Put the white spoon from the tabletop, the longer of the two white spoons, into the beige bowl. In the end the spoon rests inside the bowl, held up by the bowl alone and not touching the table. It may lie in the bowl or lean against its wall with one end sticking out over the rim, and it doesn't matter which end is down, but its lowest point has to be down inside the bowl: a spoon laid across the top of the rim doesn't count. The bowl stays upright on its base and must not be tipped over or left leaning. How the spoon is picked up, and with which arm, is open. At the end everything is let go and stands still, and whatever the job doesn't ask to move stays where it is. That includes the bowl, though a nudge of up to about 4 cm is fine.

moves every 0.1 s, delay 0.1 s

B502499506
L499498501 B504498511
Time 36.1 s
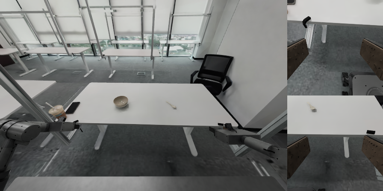C537 R615636341503564577600498498078e610609194 L388632344499582557600500503078e384626229 E500537

L499498502 B506498515
B507497519
B507497520
B507497521
B507497521
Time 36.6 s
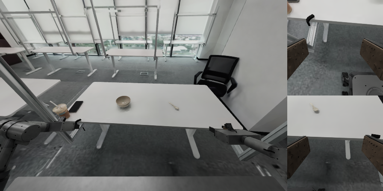C537 R616636341503564577600498498078e610608194 L388632344499582557600500503078e384626229 E500537

B507497521
B507497521
B507497521
B508496521
B508496521
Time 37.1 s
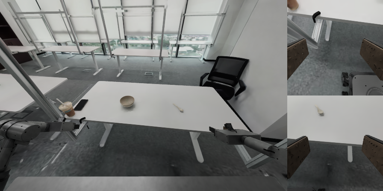C537 R616636341503564577600498498078e610608194 L388632344498582557600500503078e384626229 E500537

B508496520
B507497520
B507497520
B507497521
B507497521
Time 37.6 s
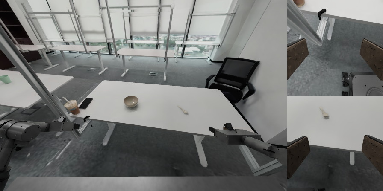C537 R616636341503564577600498498078e610608194 L388632344498582557600500503078e384626229 E500537

B507497521
B507497521
B507496521
B507496521
B507496521
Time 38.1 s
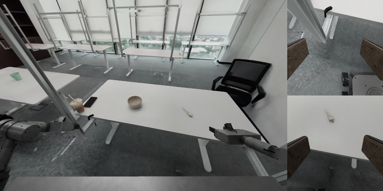C537 R616636341503564577600498498078e610608194 L388632344498582557600500503078e383626229 E500537

B507497521
B508497520
B508497520
B508496520
B507496521
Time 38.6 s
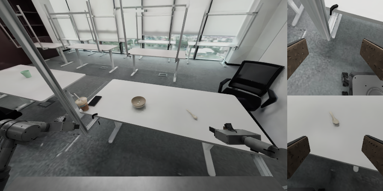C537 R616636341503564577600498498078e610608194 L388632344498582557600500503078e384626229 E500537

B507496521
B507497521
B507497521
B507497521
B507497521
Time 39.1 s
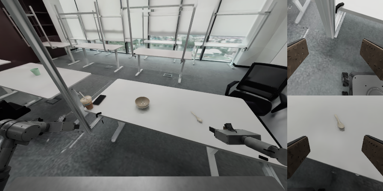C537 R616636341503564577600498498078e610608194 L388632344498582557600500503078e384626229 E500537

B507496521
B507496521
B507496520
B507497520
B507497520
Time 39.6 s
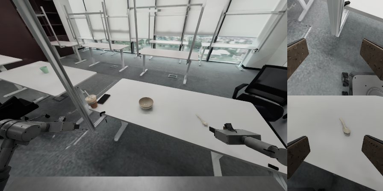C537 R616636341503564577600498498078e610608194 L388632344498582557600500503078e384626229 E500537

B507497521
B507497521
B507497521
B507496521
B507496521
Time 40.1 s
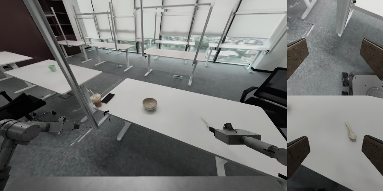C537 R616636341503564577600498498078e610608194 L388632344498582557600500503078e384626229 E500537

B507496521
B507497521
B507497520
B507497520
B507497521
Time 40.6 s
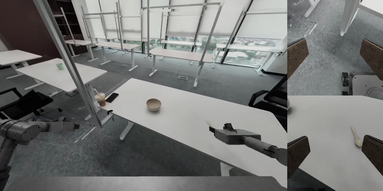C537 R616636341503564577600498498078e610608194 L388632344498582557600500503078e384626229 E500537

B507497521
B507497521
B507497521
B508497521
B508497520
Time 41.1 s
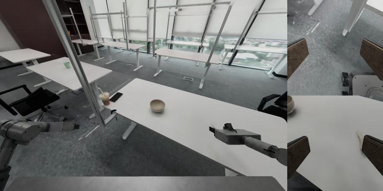C537 R616636341503564577600498498078e610608194 L388632344498582557600500503078e384626229 E500537

B508497520
B506498515
B504499509
B502500505
hold
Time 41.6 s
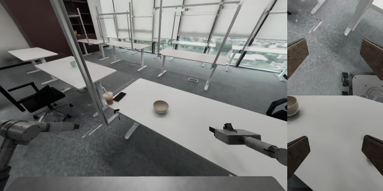C537 R616636341503564577600498498078e610609194 L388632344498582557600500503078e384626229 E500537

hold
hold
hold
R506501503498500500500
R511503507496500500500
R518505512493500500500
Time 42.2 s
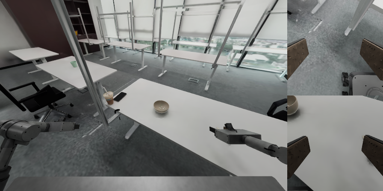C537 R617636342503566575600498498078e613610198 L388632344498582557600500503078e384626229 E500537

R524508515490499500500
R529511519487499500490
R532513521483499500490
R533515523481499500490
R533518522480499500492
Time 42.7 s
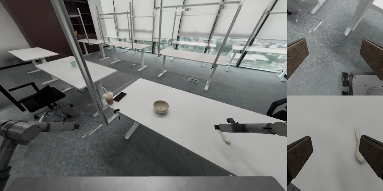C537 R632644350502583555600498499067e631619226 L388632344498582557600500503078e384626229 E500537

R533522521479499500490
R533523522478499500492
R530526520481499500500
R526527518484499500500
R519525512489499500500
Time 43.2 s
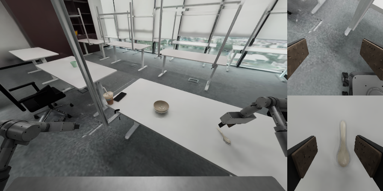C537 R648655360501597524600499501055e646617259 L388632344498582557600500503078e384626229 E500537

R512524508493500500500
R506518504497500500500
R502512502
R501506500
hold
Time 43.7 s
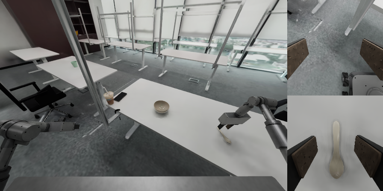C537 R654667363500599511600500502055e648615267 L388632344498582557600500503078e384626229 E500537

hold
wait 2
R499504497
R500507495
R501511492499500500494
R501514491499500500494
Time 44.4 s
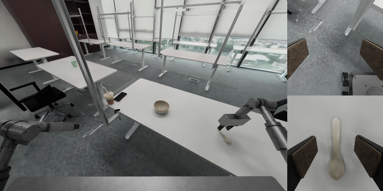C537 R655669362500599511600500502055e647616266 L388632344498582557600500503078e384626229 E500537

R500515493500500500491
R500514495500500500492
R500511497500500500494
R500508499
R500506500
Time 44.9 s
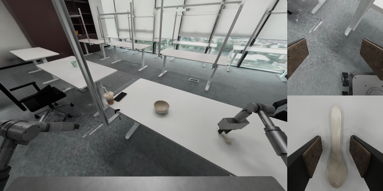C537 R655676359500599511600500502040e646617262 L388632344498582557600500503078e384626229 E500537

R501505500
R500504499
R500502500
R500501500500500500461
R500500500500500500461
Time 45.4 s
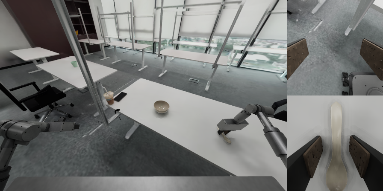C537 R655678359500599511600500502029e646617262 L388632344498582557600500503078e384626229 E500537

R500500500500500499481
R500500500500500500489
R500500500500500500489
R500500500500500500489
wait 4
R499494501
R498489501
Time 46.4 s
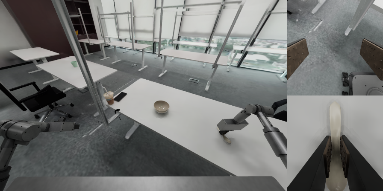C537 R655678359501599511600499502012e646617262 L388632344498582557600500503078e384626229 E500537

R492483505
R487478510
R477475517
R469475522
R460476528504500500490
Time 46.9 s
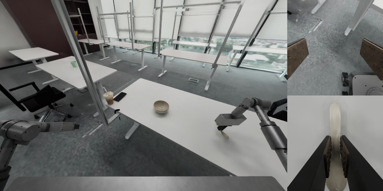C537 R647668364500599510600500501012e644617269 L388632344498582557600500503078e384626229 E500537

R455477532506500500490
R451481533507499500490
R450482535508500500490
R450484534508500501490
R450486534509499501490
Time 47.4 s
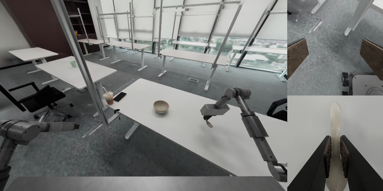C537 R623657381501598522600499501012e634618282 L388632344498582557600500503078e384626229 E500537

R449487535509499500490
R449489534509500500490
R449489534510500500490
R449491534510500500490
R449492534510500501490
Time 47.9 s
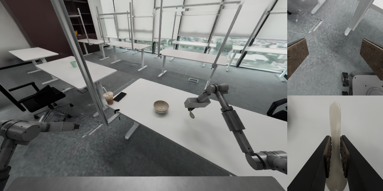C537 R596651400501592539600499500012e620619292 L388632344498582557600500503078e384626229 E500537

R449492534509499501490
R449493534509499500490
R448493535509500500490
R448495534508500500490
R448496534508499500490
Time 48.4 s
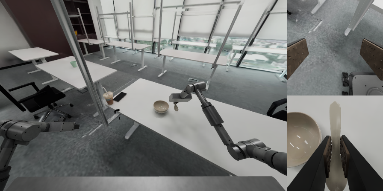C537 R569648419500584554600500500012e605616301 L388632344498582557600500503078e384626229 E500537

R453498531506499500490
R458498528505500501490
R467499522504500500490
R473501517
R481501512
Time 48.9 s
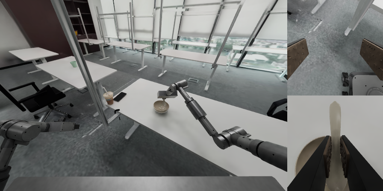C537 R548648434500578562600500500012e591610309 L388632344498582557600500503078e384626229 E500537

R487500508
R494499504
hold
hold
hold
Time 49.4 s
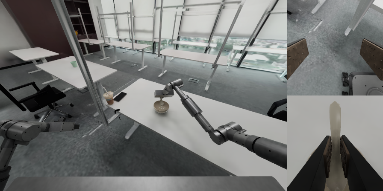C537 R543648437500578562600499501012e588607312 L388632344498582557600500503078e384626229 E500537

R499505500
R499509499
R499514498501500501490
R499518499
R500522499
R499522499
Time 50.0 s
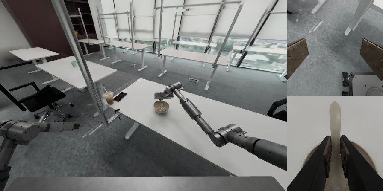C537 R542654437499577563600501501012e588608310 L388632344498582557600500503078e384626229 E500537

R499518499
R500516499
R500513500
R499509500
R500506500
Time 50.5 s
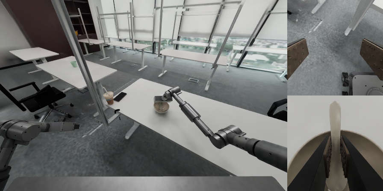C537 R542663437499577563600500501012e587609309 L388632344498582557600500503078e384626229 E500537

R500505500
R500503500
hold
hold
hold
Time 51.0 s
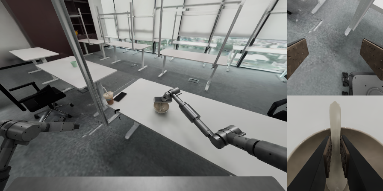C537 R542665437499577563600500501012e587609309 L388632344498582557600500503078e384626229 E500537

R500500500501499500518
R500500500501499500518
R500500499500500500507
hold
hold
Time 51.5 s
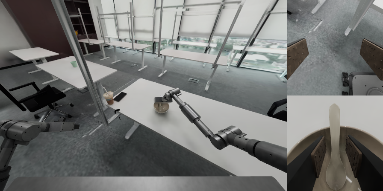C537 R542665437499577564600500501029e587610308 L388632344498582557600500503078e384626229 E500537

hold
R500495498
R500491497
R500484494
R501478492
R501470489
R500463487
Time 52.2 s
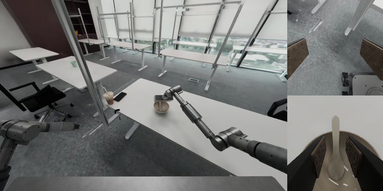C537 R542656434499577564600500501029e588611307 L388632344498582557600500503078e384626229 E500537

R501466488
R501469490
R500477492
R500483493
R500491496
